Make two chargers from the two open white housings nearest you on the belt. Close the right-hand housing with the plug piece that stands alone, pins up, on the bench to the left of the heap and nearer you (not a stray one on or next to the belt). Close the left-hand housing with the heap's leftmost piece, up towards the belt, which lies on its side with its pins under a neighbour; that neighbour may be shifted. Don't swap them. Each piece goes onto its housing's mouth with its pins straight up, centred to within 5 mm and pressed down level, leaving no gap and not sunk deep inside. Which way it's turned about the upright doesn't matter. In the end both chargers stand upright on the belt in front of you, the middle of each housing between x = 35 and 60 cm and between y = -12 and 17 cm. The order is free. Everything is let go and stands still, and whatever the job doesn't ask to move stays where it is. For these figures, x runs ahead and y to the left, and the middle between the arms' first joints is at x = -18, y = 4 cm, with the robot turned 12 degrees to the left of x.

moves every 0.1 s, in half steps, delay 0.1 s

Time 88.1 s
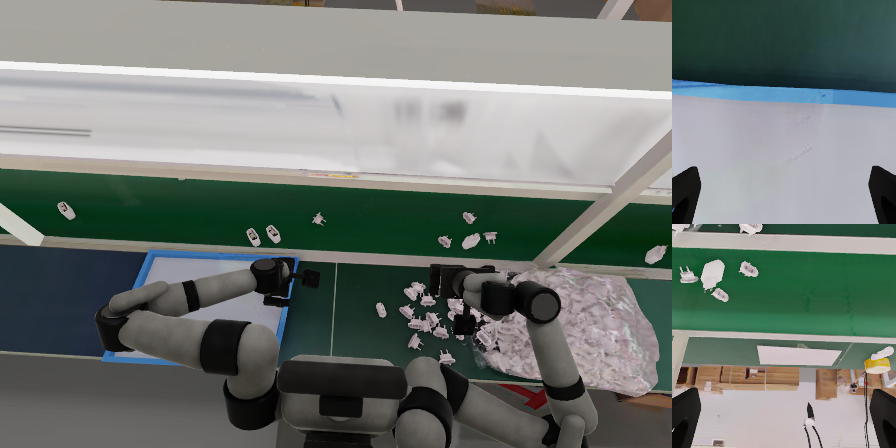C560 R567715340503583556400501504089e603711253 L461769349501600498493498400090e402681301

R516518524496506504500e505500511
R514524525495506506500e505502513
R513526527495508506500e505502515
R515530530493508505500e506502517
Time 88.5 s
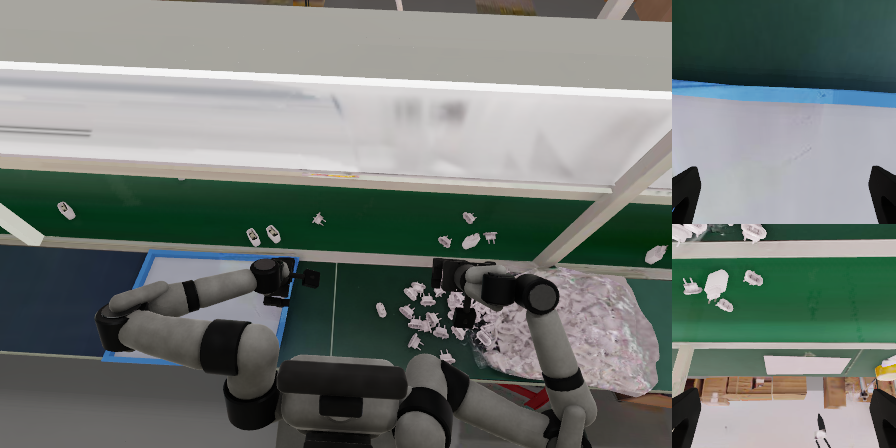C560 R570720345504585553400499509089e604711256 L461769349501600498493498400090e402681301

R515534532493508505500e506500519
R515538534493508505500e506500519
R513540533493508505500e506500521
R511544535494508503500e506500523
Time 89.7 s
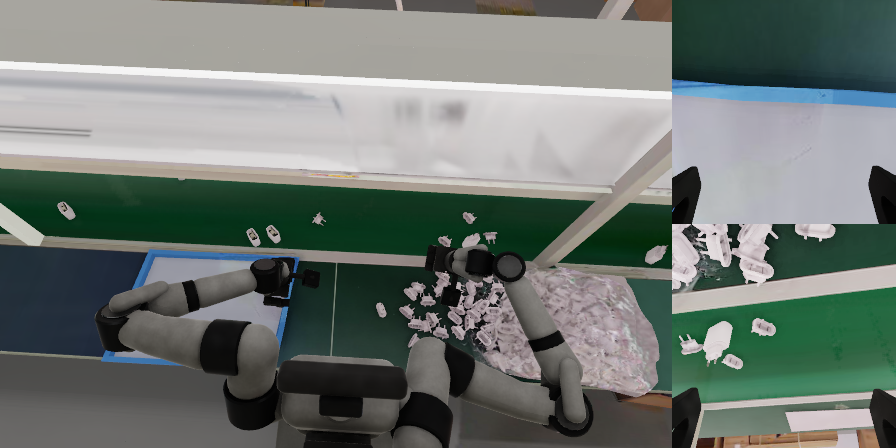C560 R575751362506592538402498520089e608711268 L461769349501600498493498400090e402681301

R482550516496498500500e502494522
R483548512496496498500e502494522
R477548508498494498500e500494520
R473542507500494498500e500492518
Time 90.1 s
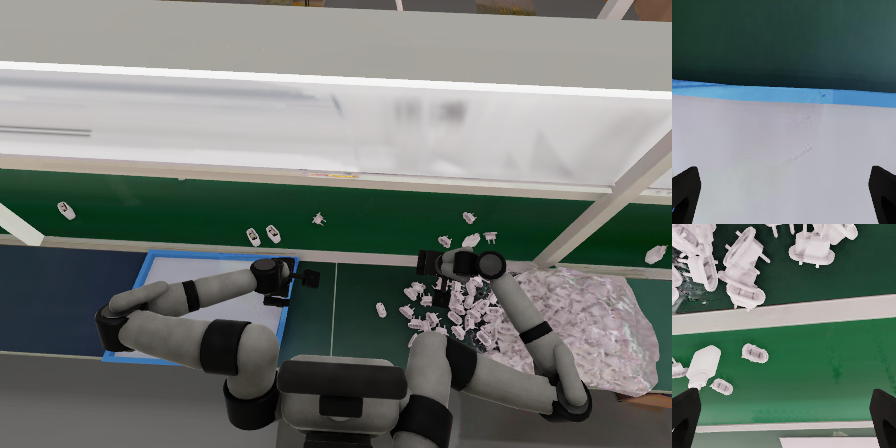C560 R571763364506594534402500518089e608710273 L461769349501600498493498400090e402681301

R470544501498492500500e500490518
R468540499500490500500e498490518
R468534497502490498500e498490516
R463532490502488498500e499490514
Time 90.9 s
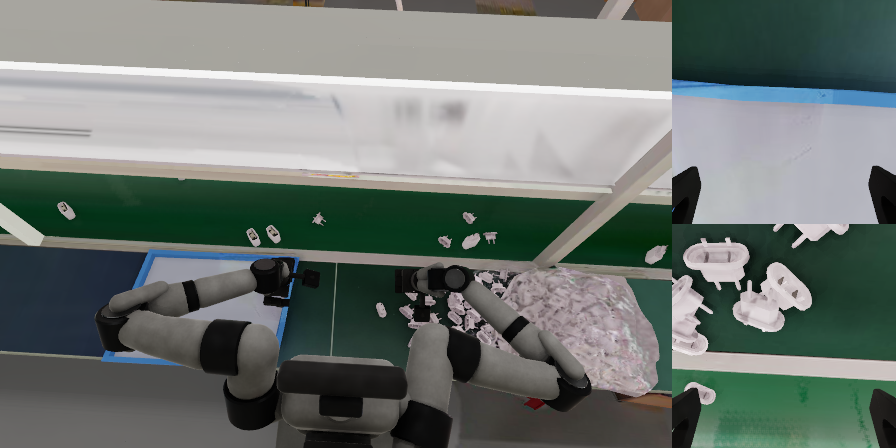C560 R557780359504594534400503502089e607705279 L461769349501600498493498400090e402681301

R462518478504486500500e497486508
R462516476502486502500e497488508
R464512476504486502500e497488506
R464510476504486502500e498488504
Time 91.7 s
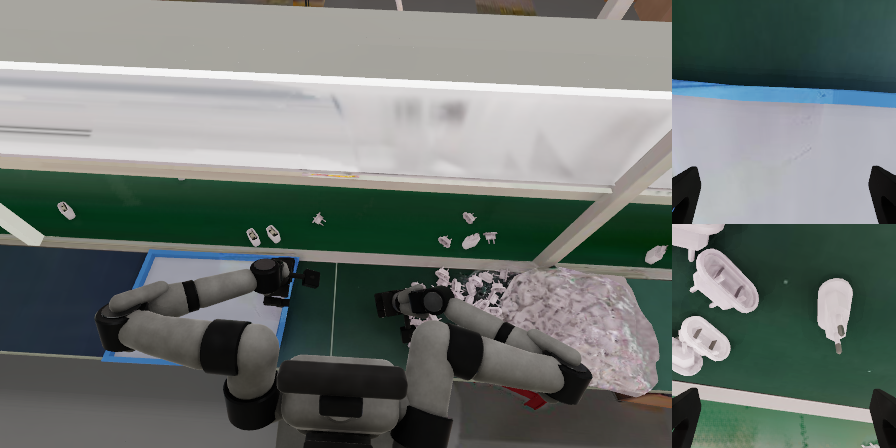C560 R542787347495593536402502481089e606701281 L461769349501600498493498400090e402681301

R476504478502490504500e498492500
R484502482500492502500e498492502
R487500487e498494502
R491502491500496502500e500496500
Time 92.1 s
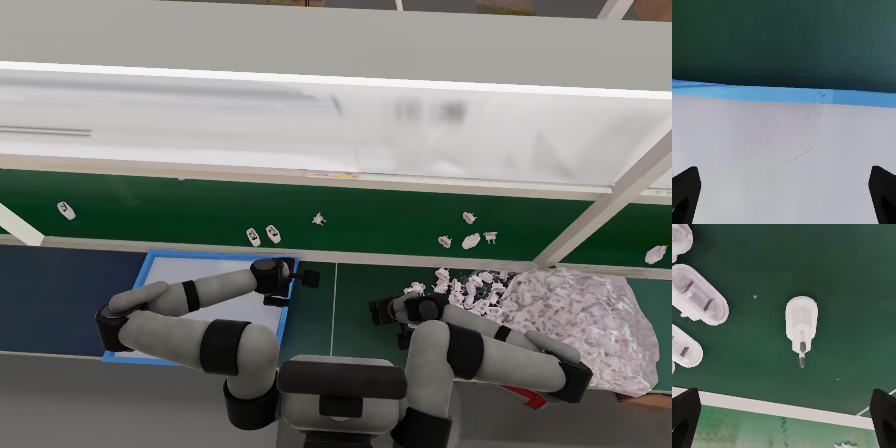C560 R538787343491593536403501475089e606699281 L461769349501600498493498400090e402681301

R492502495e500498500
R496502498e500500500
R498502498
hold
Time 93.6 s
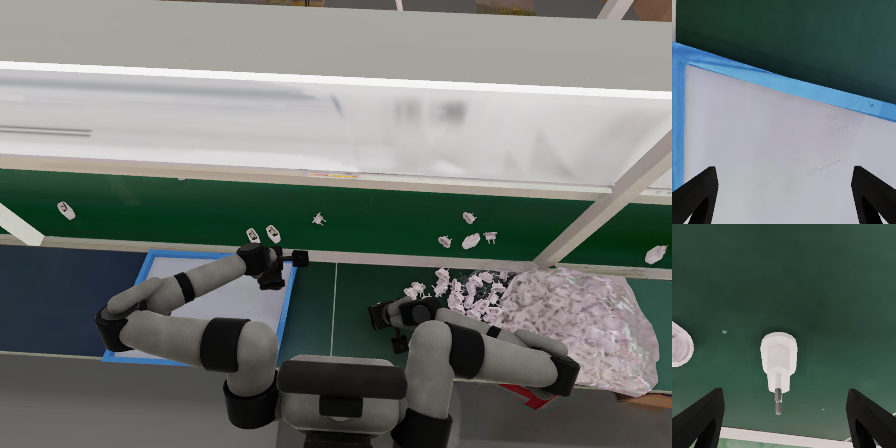C560 R535796343489593535404499472062e604704285 L455771363512599503516502401071e401683301

R497514508502500500489 L488512537503484488500
R501522506500500498489 L491514549504478482500
R502520504498500500491 L484508547505482490500
R496516504500500500495e493504511 L486510543503482490500
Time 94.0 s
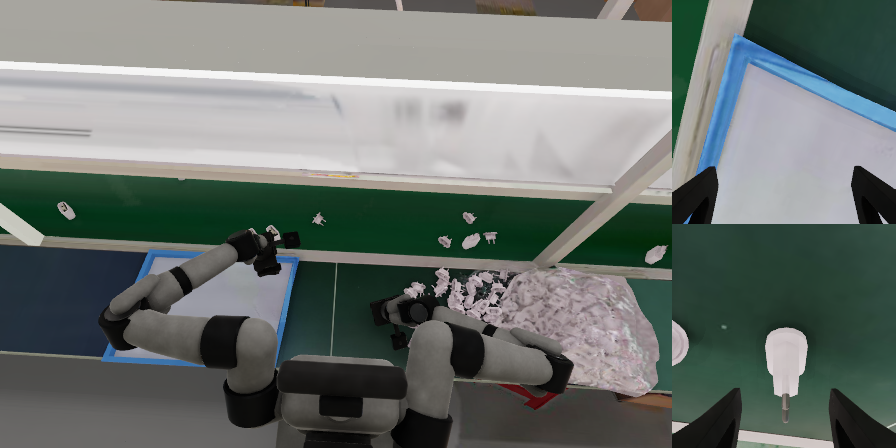C560 R535799346489592537404500472044e602707286 L451772373519598510530504405071e401687303

R498520504e493504511 L491514553504478484500
R499514506 L485512549505482490500
R499506512 L488516545505482490500
R501510508 L491518557505478484500
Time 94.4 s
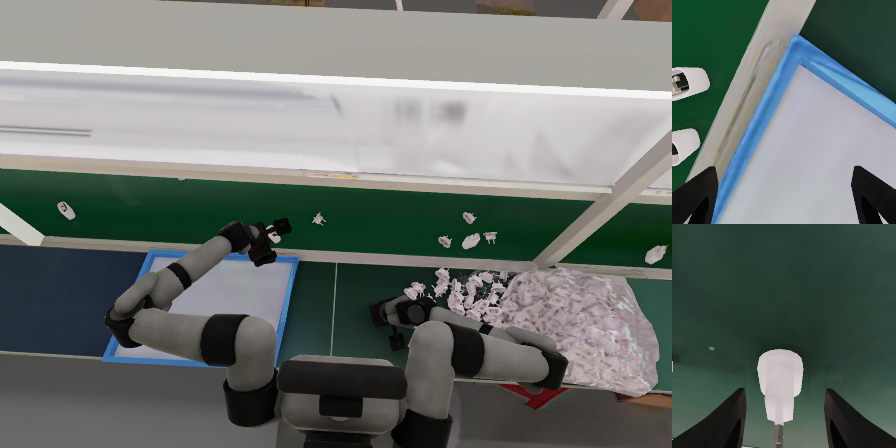C560 R534802346489593536404500472041e601709288 L448774383524596515542504410071e402691305

R501510508 L485516553505482488500
R501506506 L487522547503484490500
R500504502 L491526553503482486500
R502504500 L489526557505482486500
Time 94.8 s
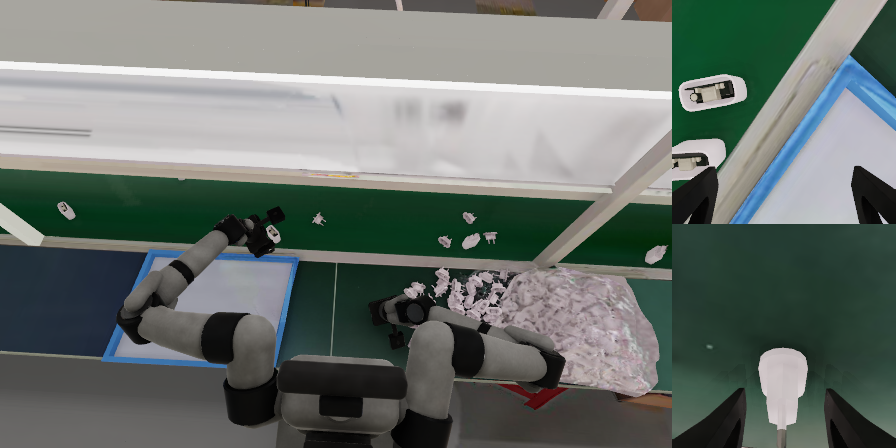C560 R534803347489592537404500472041e601710288 L444777394529593522554503416071e403697308

R502504500 L495518530503490492500
L500516524501494494500
L497514528503492494500
L495516528502492496500
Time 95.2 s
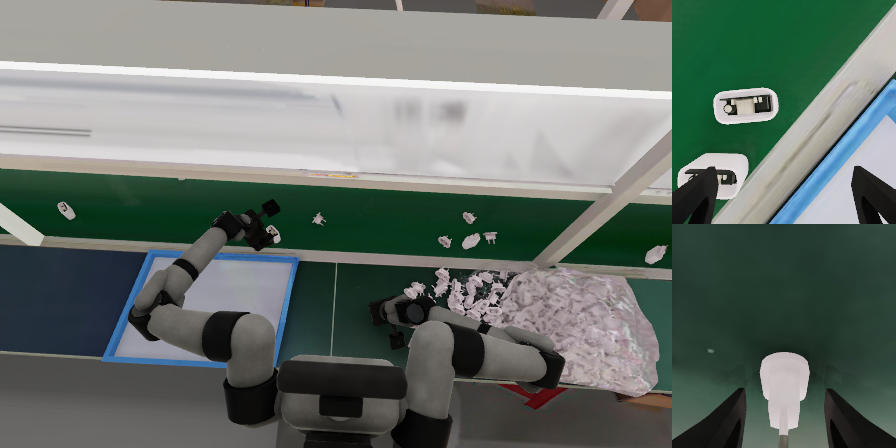C560 R534804347490592537404500472041e601710288 L442781402532591527562501422071e406703311

L498518520500496496500
L498512520502498496500
L496508516502498498500
L499508510500498498500
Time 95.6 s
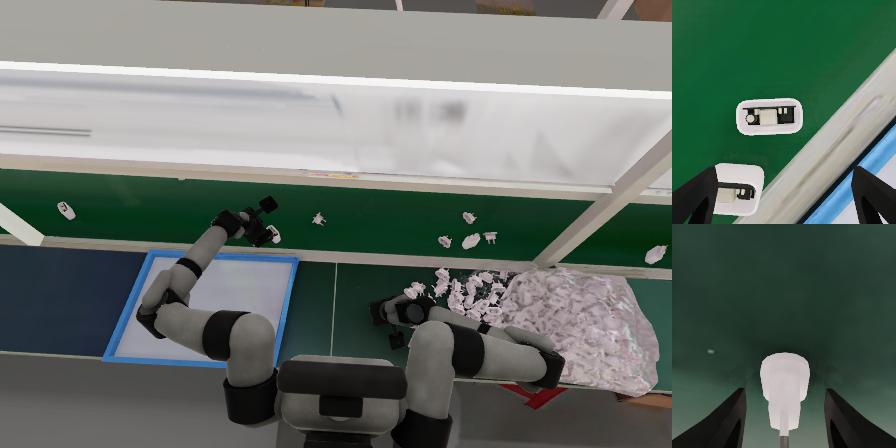C560 R534804347490592537404500472041e601710288 L441783405533590528564501423071e408705313

L501508510
L501506510500498498500
L499504510
L499504510502498498500
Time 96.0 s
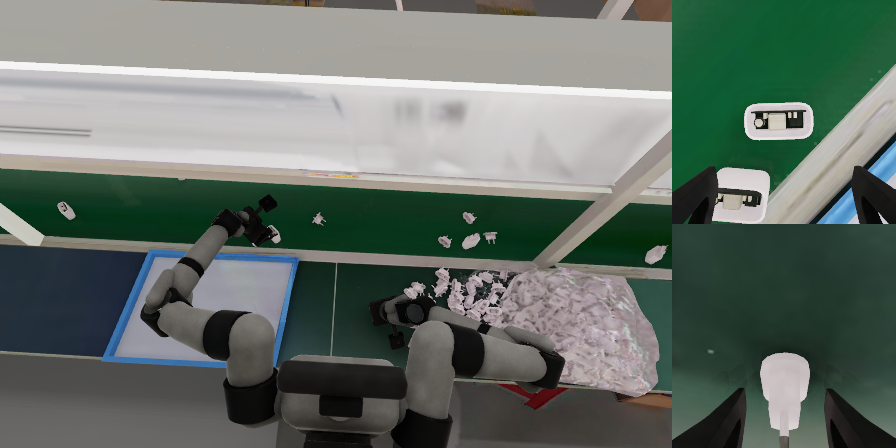C560 R534804347490592537404500472041e601710288 L441785407533590529566500425071e409707314

L497504508
L500502504
hold
hold
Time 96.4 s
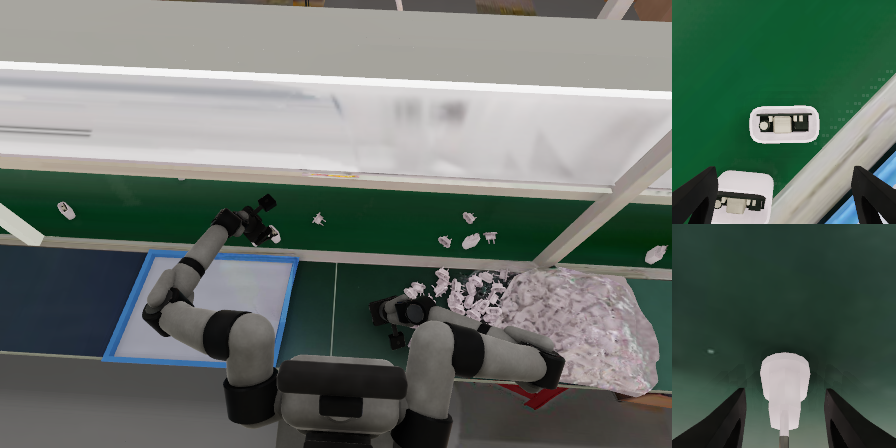C560 R534804347490592537404500472041e601710288 L441785408534589530566500425071e410708315

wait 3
R500500500500500500494 L505510507
R498500500500500500494 L511520509500498500500
R500500500500500500489 L517530508
R500500500500500500489 L517534508
R502500500500500500489 L513532511
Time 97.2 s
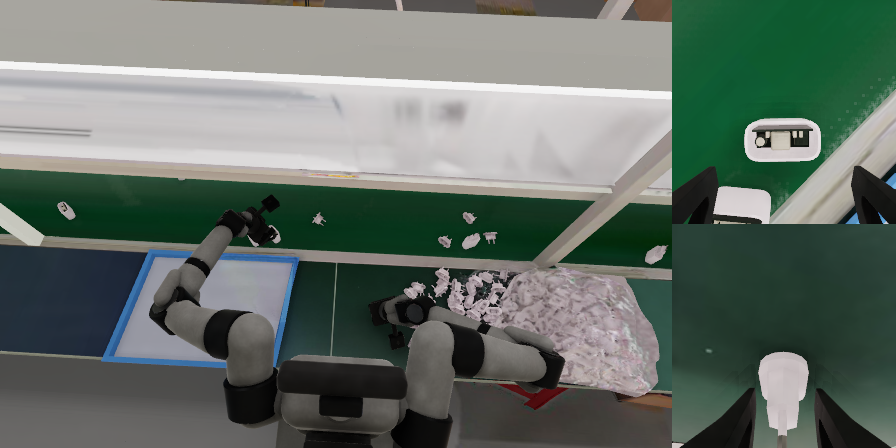C560 R534804347489592537404500472028e601710288 L443789409534589529566500425071e412710316

R502500500500500500489 L513528511500498500500
R500500500500500500489 L515526509
R500500500500500500492 L513526507
R500500500500500500494 L509522507
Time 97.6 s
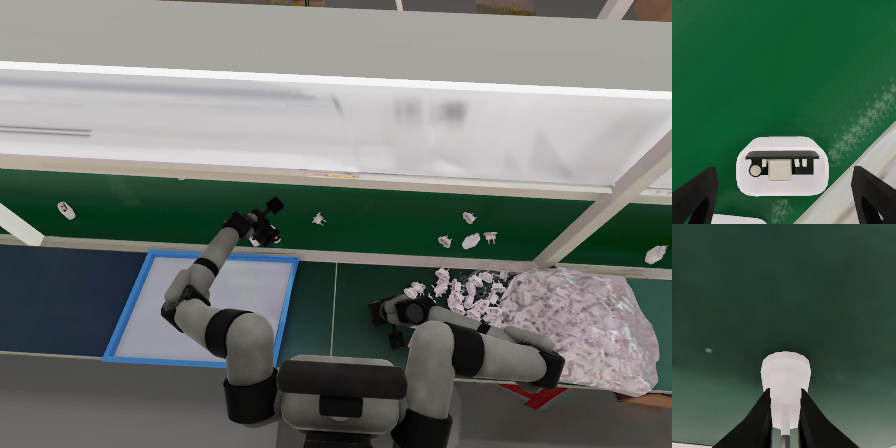C560 R534804347489592537404500472012e601710288 L445796411533590529567500426071e416714319

R500500500500500500495 L507518507
R502486500500500500495 L505514509
R502472500500500500504 L505514507
R512454499 L506510505
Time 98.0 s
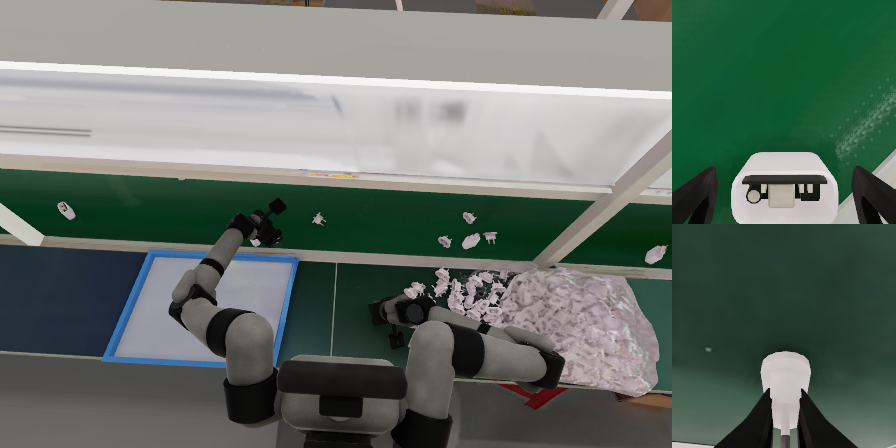C560 R533802347488592537404499472012e601708288 L446799413533590530567500426071e419717320

R522450500 L504508502
R528456501 L502506502
R514476499e504462502
R510480497e502466504
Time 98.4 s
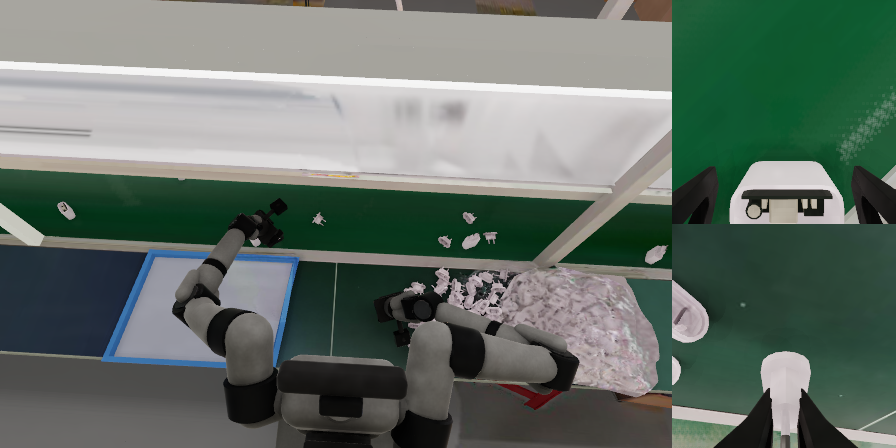C560 R537794348489592538404500472012e603702287 L447800413533589530567501426071e420717320

R512478497
R514476503
R512480499 L502502500
R508484499
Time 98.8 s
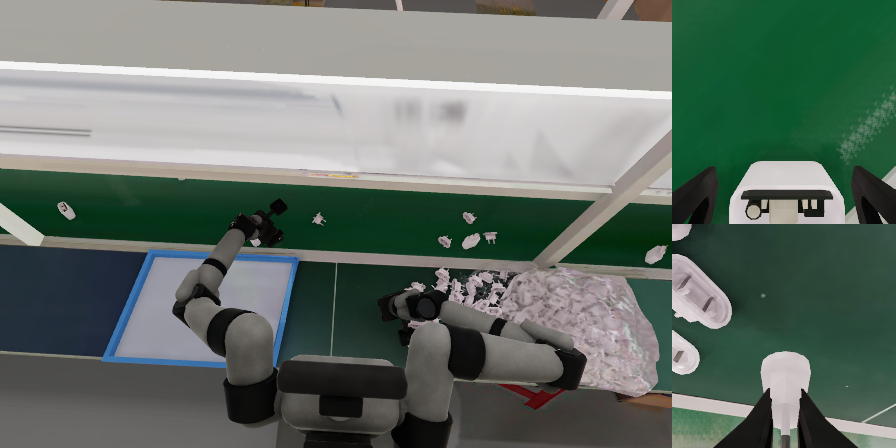C560 R540791347490592537404500472012e604696286 L447800413533589530567501426071e420717321

R506486499
R504486498
R504486498e498476504
R504486500e495474506
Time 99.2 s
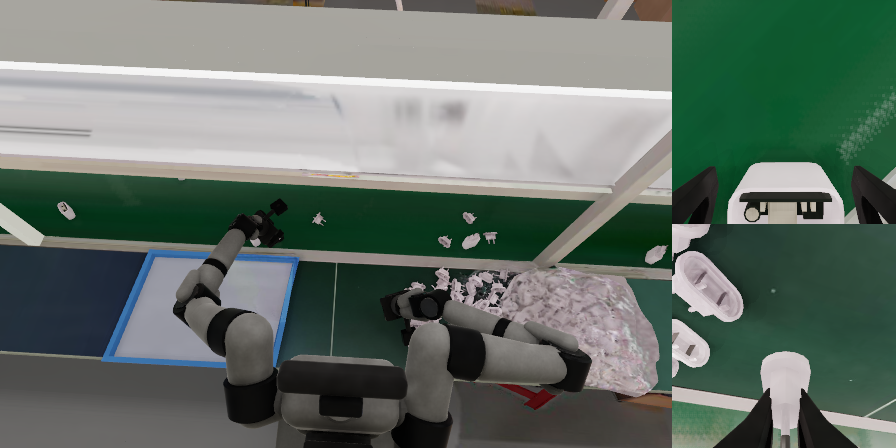C560 R541789347489592537404500472012e604693285 L447800413533589530567500426071e420718321

R506488503
R501490506
R498494500
R496496498
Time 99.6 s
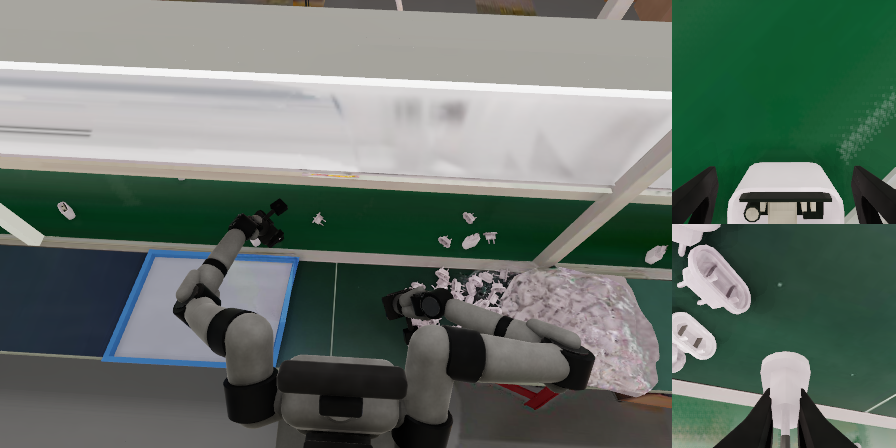C560 R542788347489592537404500472012e604691286 L447800413533589530567500426071e420718321

R496498500
hold
R498496500
R498496500
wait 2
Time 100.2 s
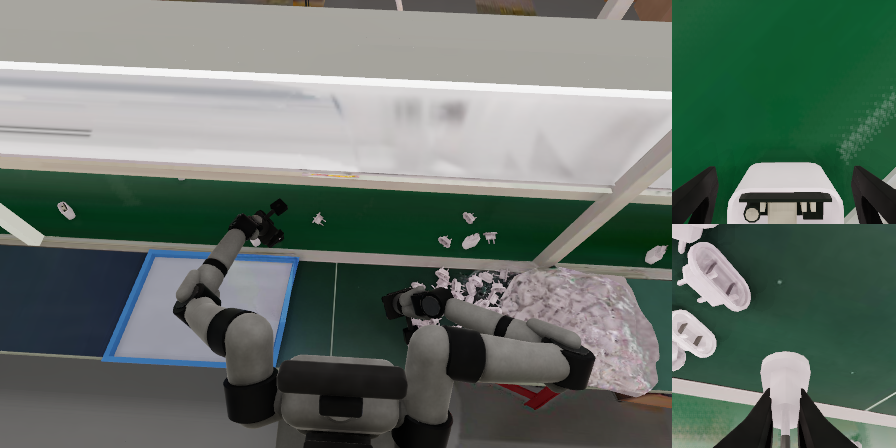C560 R542787347489592537404500472012e604691286 L447800413533589530567500426071e420718321

hold
L500500500500500500494
L500500500500500500494
L500500500500500500489
L500500500500500500489
L500500500500500500489
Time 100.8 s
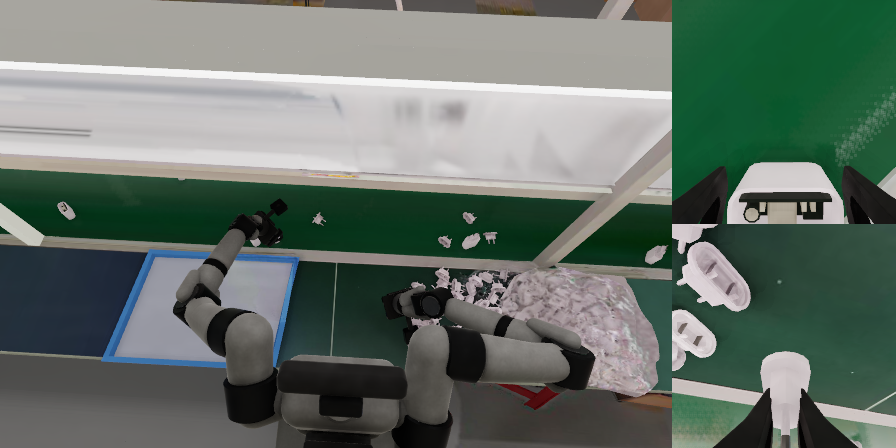C560 R542787347489592537404500472012e604690286 L447800413533589530567500426058e420718321

L500500500500500498489
L500500500500500500489
L498500500500500500489
L498500500500500500494
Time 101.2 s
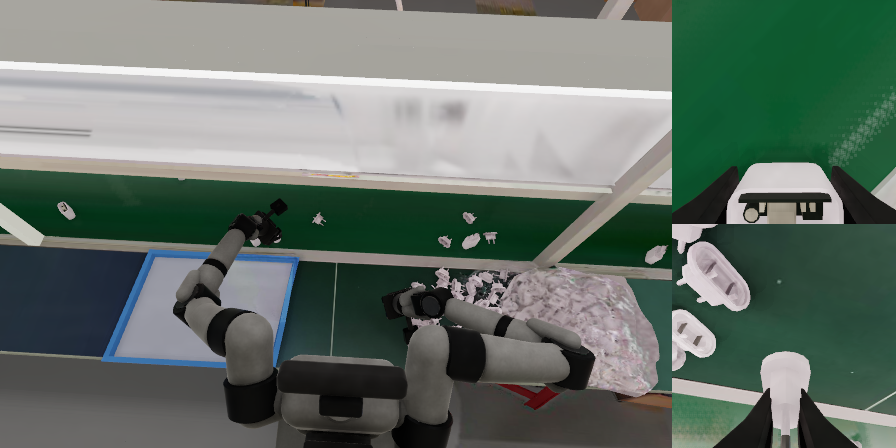C560 R542787347489592537404500472012e604690286 L447800413533589530567500426049e420718321

L500500498500500500494
L512486497500500500494
L526470498500500500505
L550468499500504500500
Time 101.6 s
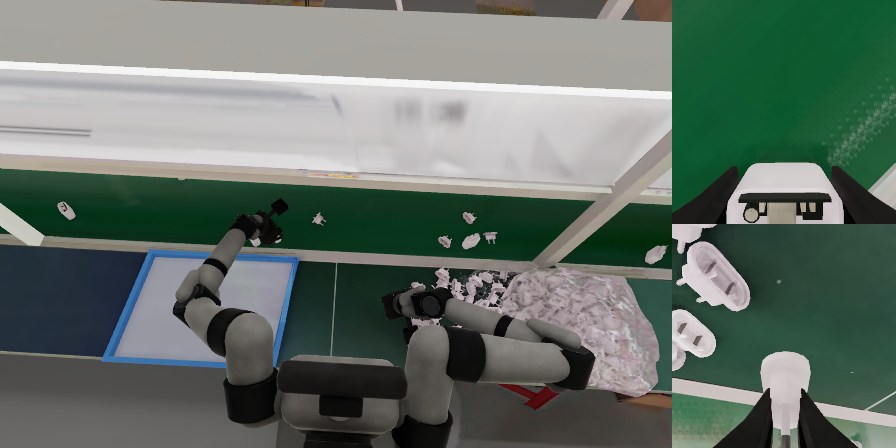C560 R542787347489592537404500472012e604690286 L449799413534589530567499426048e420718321

L564474498502508500500
L570480499502510500500
L581486498500512498500
L581490498500512500500
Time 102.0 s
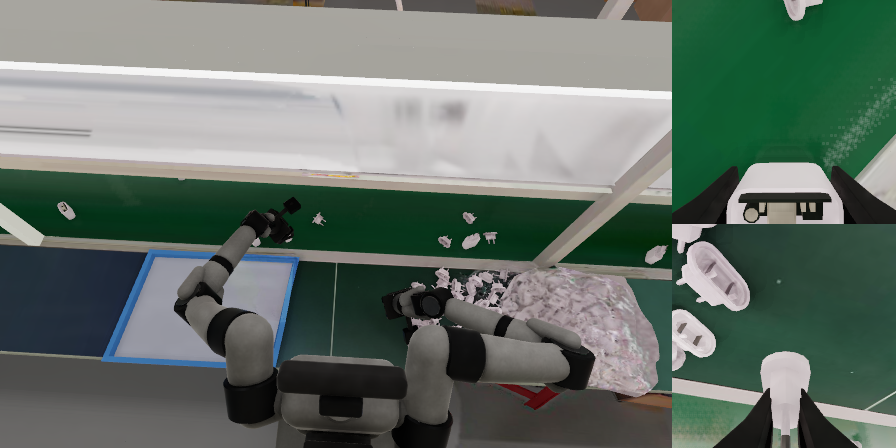C560 R542787347489592537404500472012e604690286 L460796412535589528563499422049e422717322

L581492498502512500500
L552492501502508500500
L550492501502508500500
L558494500502510502500
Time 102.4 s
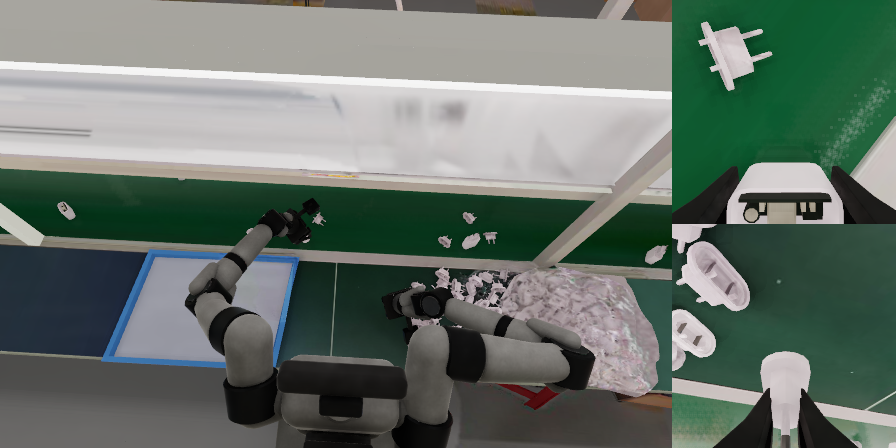C560 R542787347489592537404500472012e604690286 L474795411538589525557498418049e427718324

L575496497502512502500
L557494497500510500500
L550494499500508500500
L552496501502508502500
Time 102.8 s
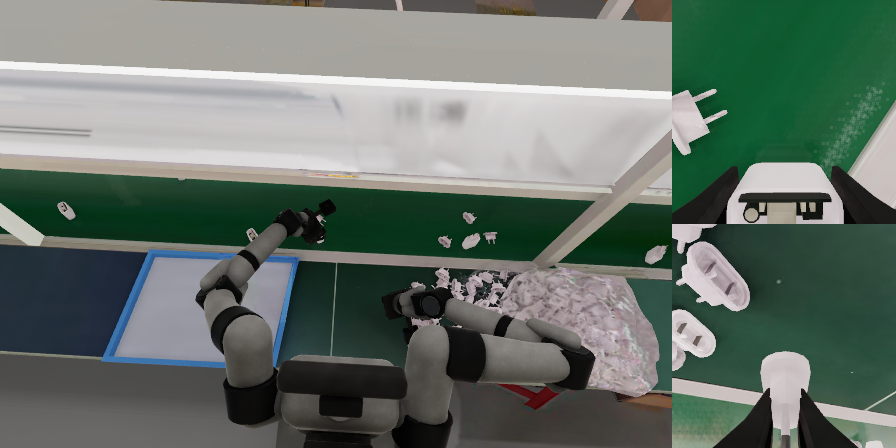C560 R542787347489592537404500472012e604690286 L486794410540589523551499414049e432719327

L571498495500512502500
L561494496500510500500
L554492499502510500500
L556496499502510502500
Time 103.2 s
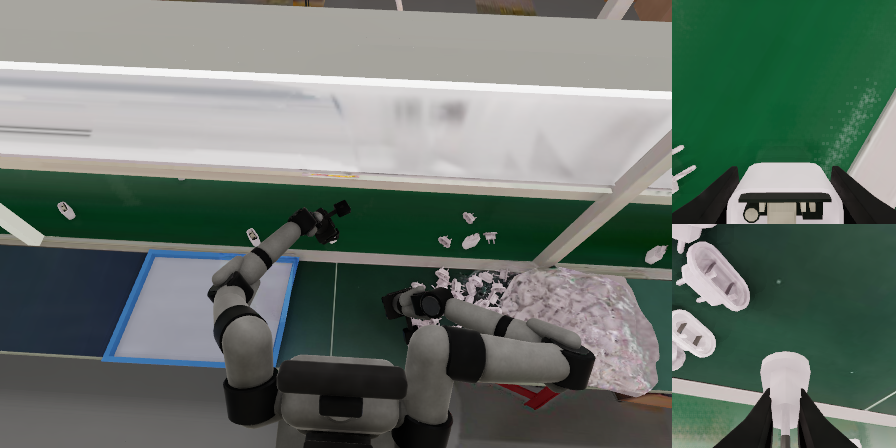C560 R542787347489592537404500472012e604690286 L497794410541589521546500411049e438719330

L571500493500512502500
L561492494500510498500
L557490497500510498500
L556496499500510502500
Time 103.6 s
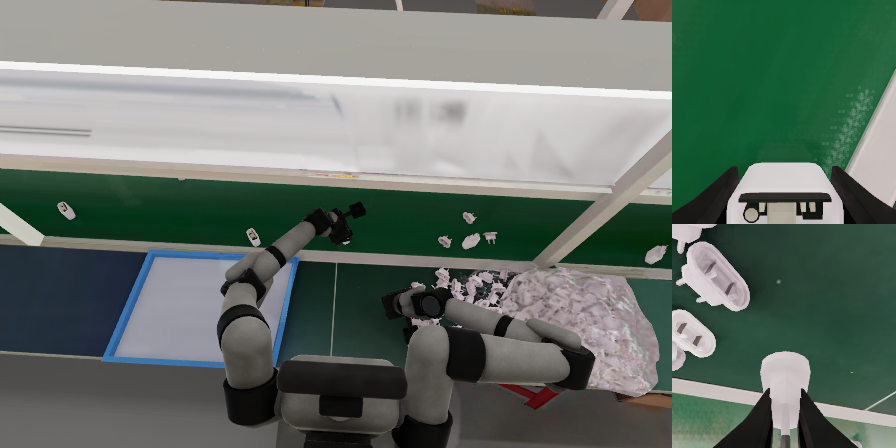C560 R542787347489592537404500472012e604690286 L508794409542589518540500408049e446720332

L573498495500512500500
L567490494502512496500
L562488498502512498500
L560496498502510502500
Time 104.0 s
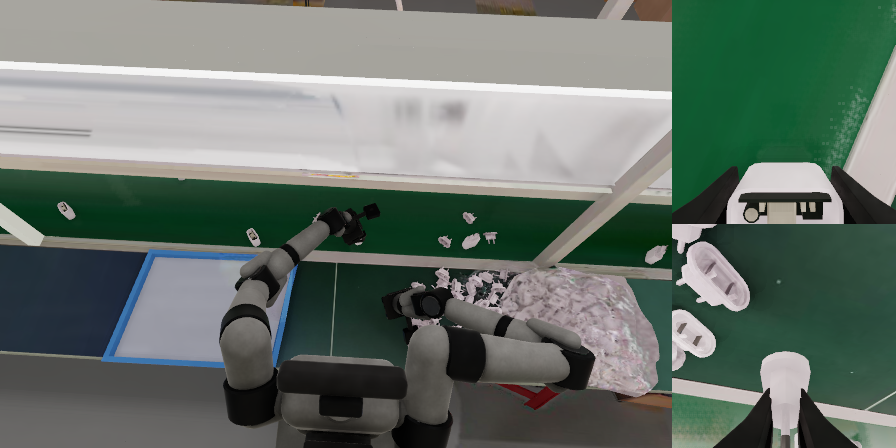C560 R542787347489592537404500472012e604690286 L520794408543589515534500406049e455719334

L567498494500512500500
L565490494500512496500
L546500498502506498500
L530516501
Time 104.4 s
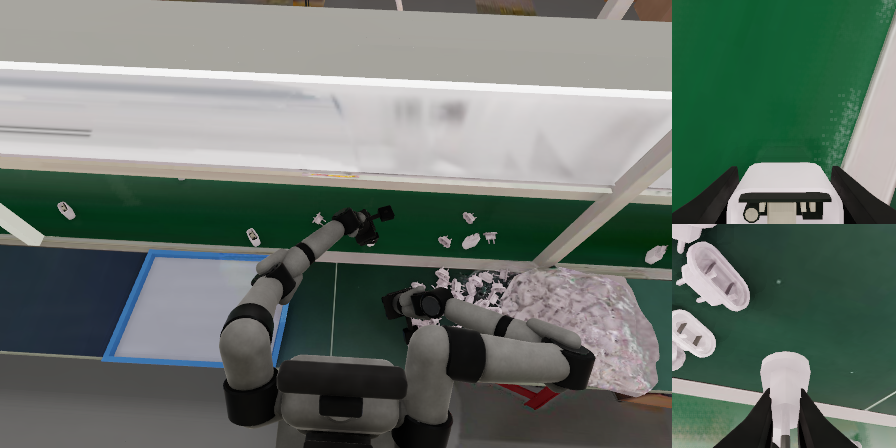C560 R542787347489592537404500472012e604690286 L531795407543589512527500404049e464718335

L524520502500502500500
L524516498
L528506497
L524504498
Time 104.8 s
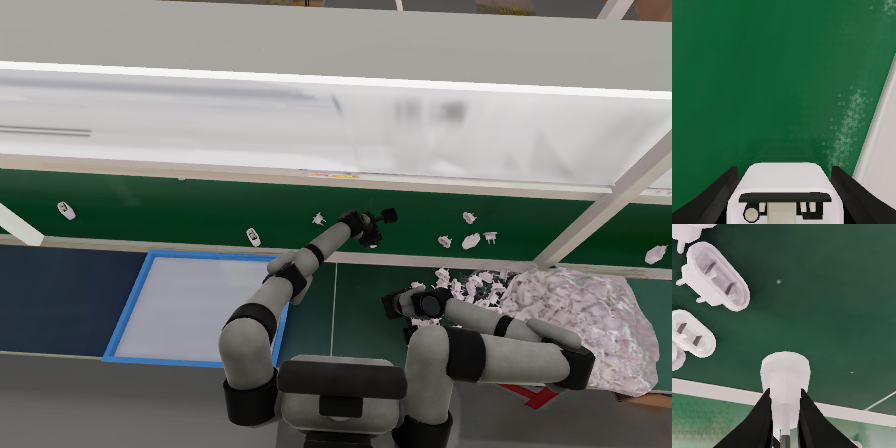C560 R542787347489592537404500472012e604690286 L533799407542590512527500404049e469717335

L516506500500502498500
L512508497
L512506497
L514504497
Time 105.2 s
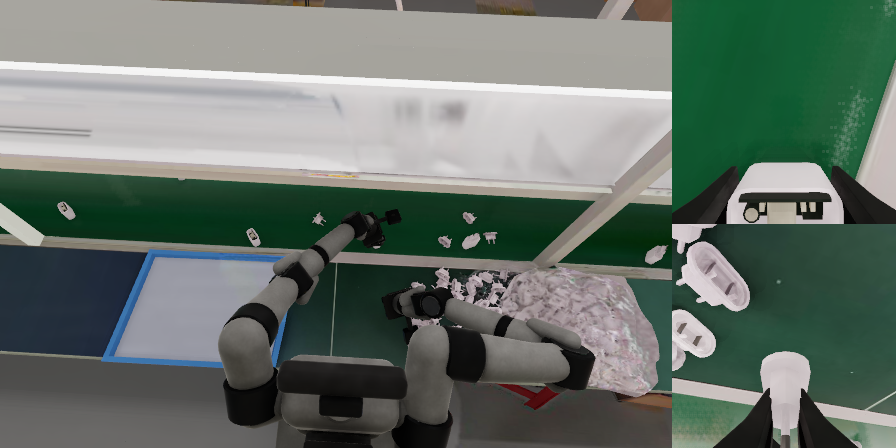C560 R542787347489592537404500472012e604690286 L536801407542590512527500404049e473717335

L514504499500502498500
L512502499
L510500499
L508500497
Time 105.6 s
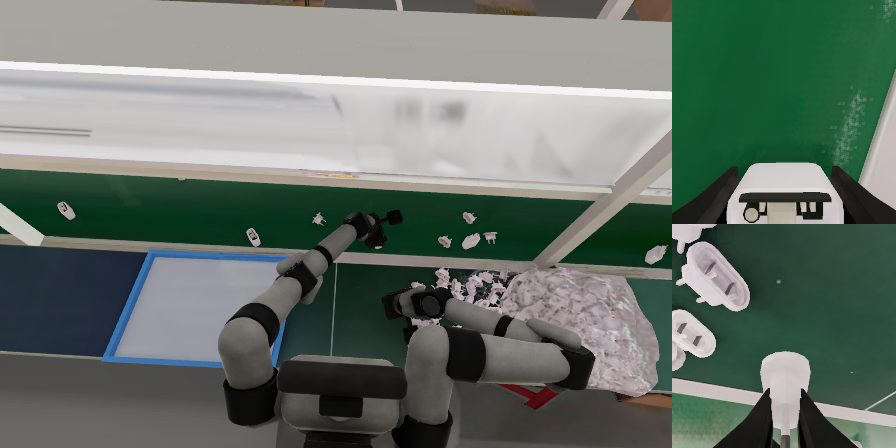C560 R542787347489592537404500472012e604690286 L537801408542590512526500404048e475716334

L508500497
L506500499
L504500498
L504500498
hold
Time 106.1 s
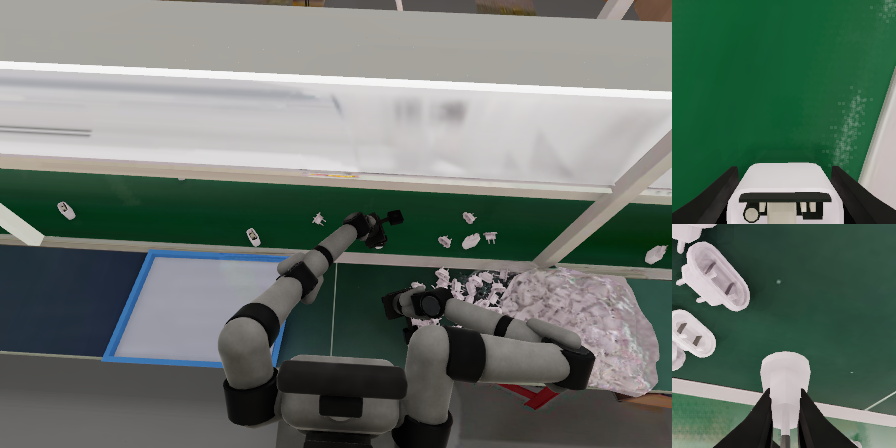C560 R542787347489592537404500472012e604691286 L537801407543590512526500403048e475716334

hold
R498500522 L502500498500502500527
R496498544 L502500498500502500527
R494496568 L500500500500500500517
R489494575
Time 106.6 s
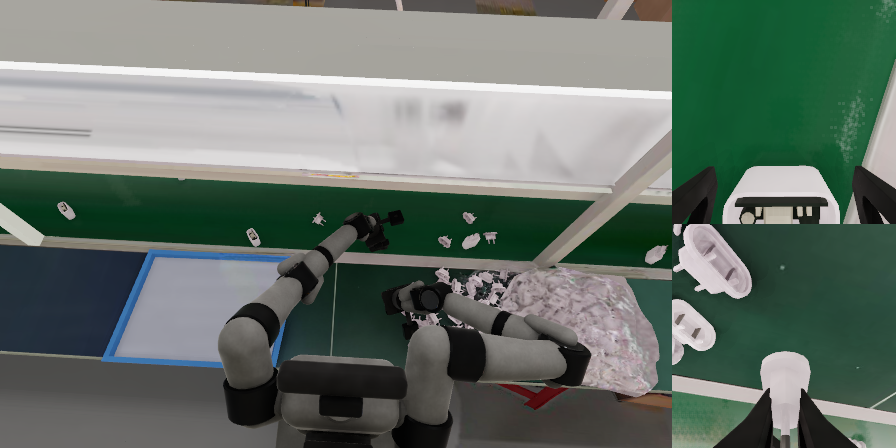C560 R542787352489592537404500472012e603692288 L538801407543589512526500403073e475717334

R491496547
R490494545500500500500 L490484499
R493498556 L484470496
R491494571 L464454501
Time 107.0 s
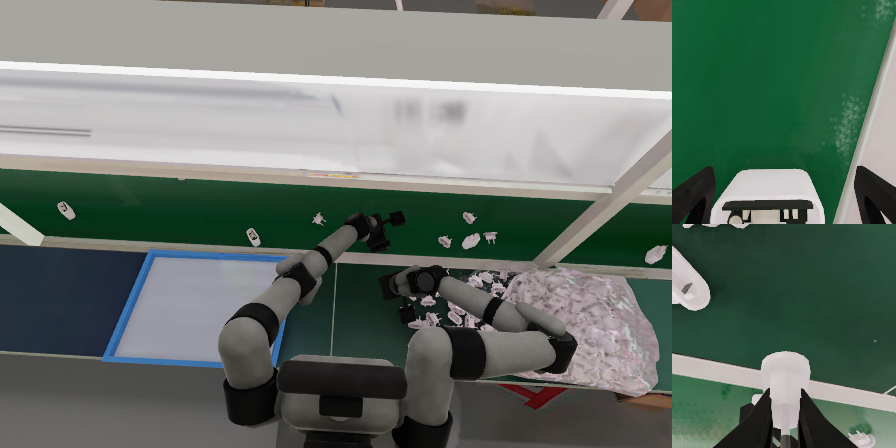C560 R540787363489593536404500472012e600696295 L539800405545589510524499403074e473717334

R486492565 L445444505502496504500
R490498539 L453460506504496504500
R491496533498500500500 L443476509504494502500
R493498535 L430484501502492500500
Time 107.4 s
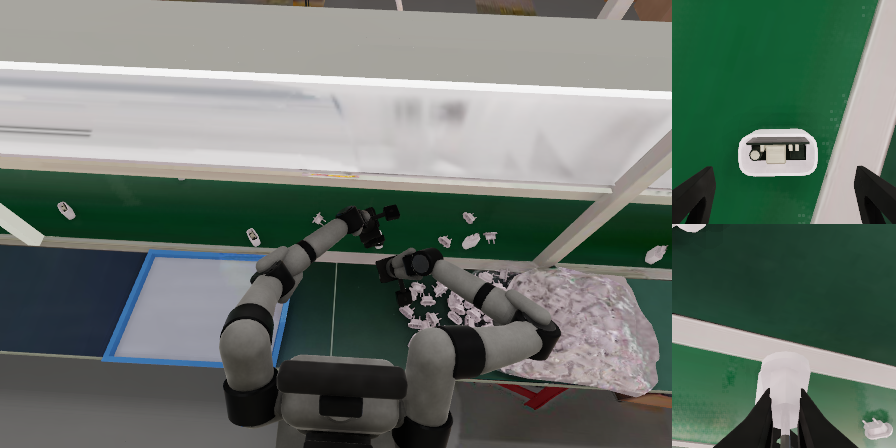C560 R539786374490593537404501473012e596700302 L533790405545589511525500403074e460716335

R494496544 L418488500502492502500
R492496539 L409496503500490502500
R493498535 L416498500500490500500
R492496539 L416498500502490500500
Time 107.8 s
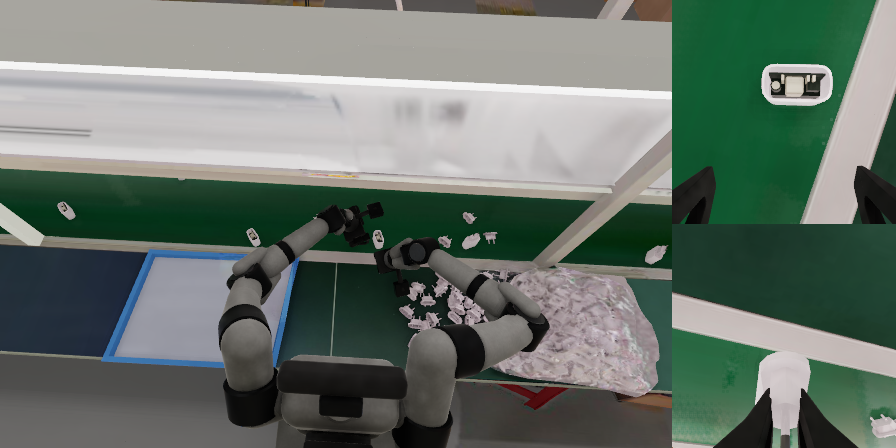C560 R538786382491593535404500474012e593703306 L518786405546588514529500404074e446716333

R494494526 L444502501500494502500
R494496524502500502500 L443498505500492500500
R497500530 L440490502500492496500
R496500538 L419490502502490498500
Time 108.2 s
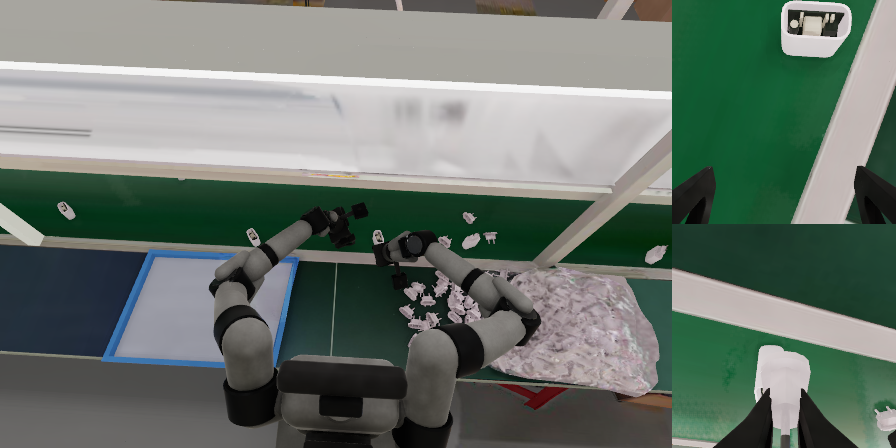C560 R537786386490593536404500474012e590704309 L509786404546588515532500405074e438716330

R496498522 L437500504502492502500
R494498522 L444500501502494500500
R497498528 L446490501502494496500
R495498536 L423488505502490496500
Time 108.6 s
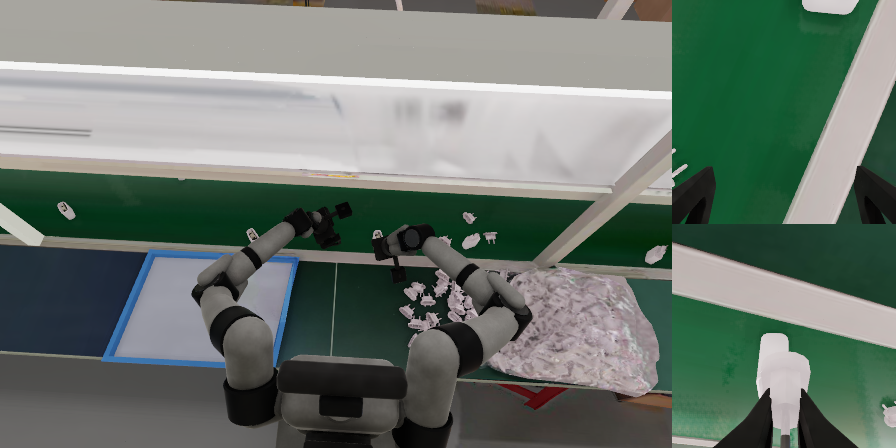C560 R537786391490593536403500474012e587706312 L497785404546587518536500407074e429715327

R494496522 L437496506502492500500
R494498520 L444498499502494500500
R498500524 L446492499502494496500
R495498532 L425490503502492496500
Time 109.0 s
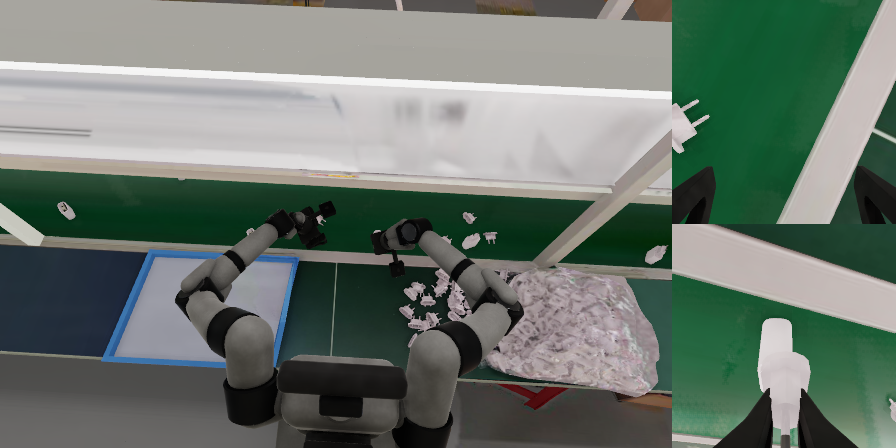C560 R536786396490593536403500474012e584707315 L486784404547586520539500408074e422713323

R494496520 L439498504500492500500
R494498518 L446500499500494500500
R498502520 L446494497500494496500
R498500526 L422492499502492498500
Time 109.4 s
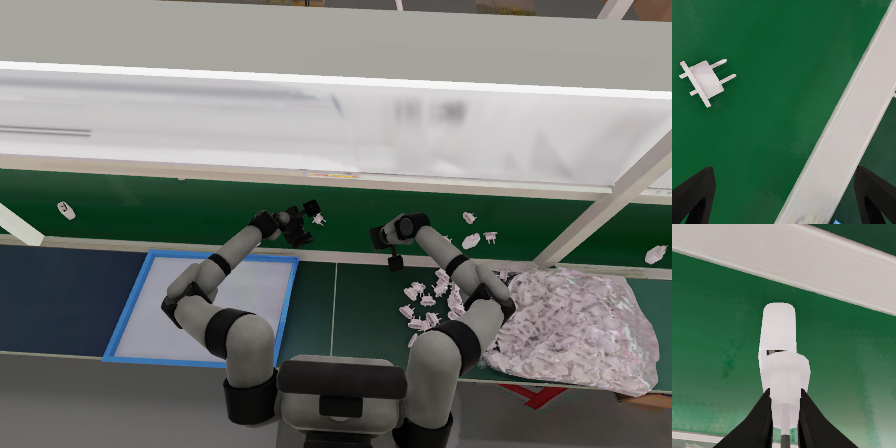C560 R536787400490593536404500474012e581708318 L474783404547585523543501410074e416711319

R494498518 L440498500500494500500
R496498516 L450500495498496498500
R498500516 L448498497500496496500
R498498520 L420500498500492498500
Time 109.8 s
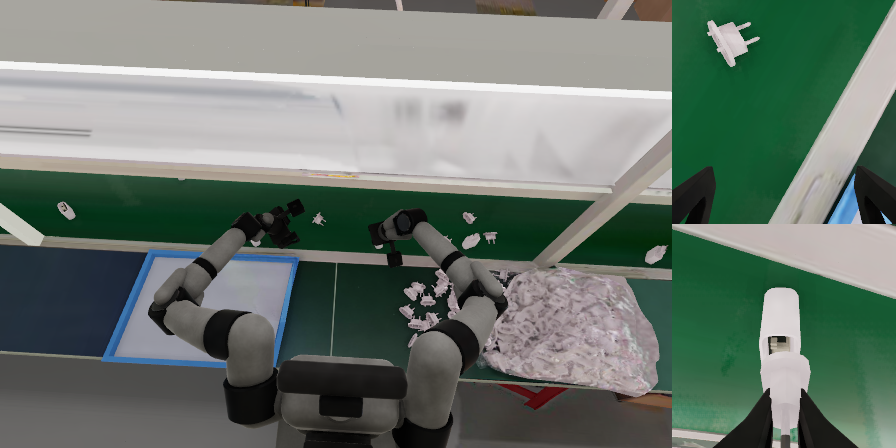C560 R535787404490593536404500474012e578708320 L463782404547584526546501411074e411709315

R497498514 L442500498
R497498510 L448504497500496500500
R499500510 L444502499500496496500
R501498512 L424504499500492498500
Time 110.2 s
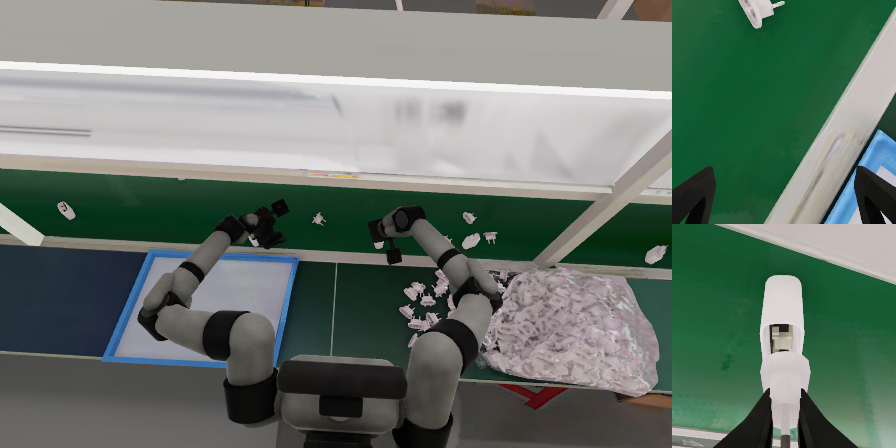C560 R535787406490593536404500474012e576709322 L452783404548583527549501413074e407707312

R497496510 L438506498500492502500
R498498504 L450506495500496498500
L444506499500496496500
L426510497498494498500
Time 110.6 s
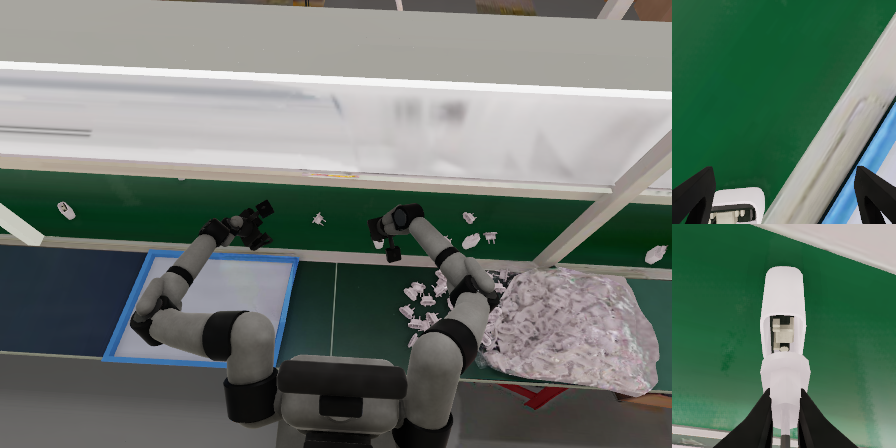C560 R534787408490592537404500473012e574709323 L440784404548582530552501414074e405706309

L442508497
L460506498
L466504501502498500500
L464506501
